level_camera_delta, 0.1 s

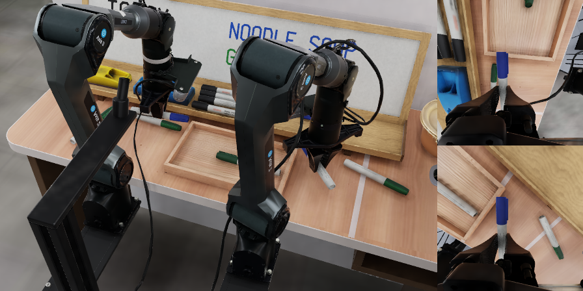R 203 705 706, -1 100 -1, 95 1 32, 16. L -135 687 857, -5 100 4, -25 2 -97, 15. Camera 765, 0 68 73, 100 0 0

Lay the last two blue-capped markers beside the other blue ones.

R492480489501475500484 L543494502501500497485
